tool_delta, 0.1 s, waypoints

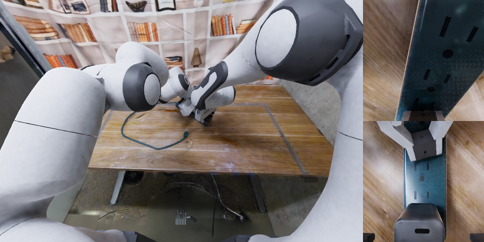R 141 565 571, -1 100 -1, 70 1 71, 78. L 83 581 629, 49 82 -30, 50 2 87, 0. Camera 628, -1 73 69, 100 2 0

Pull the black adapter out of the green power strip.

R502500502499501502500 L506500511498501502500
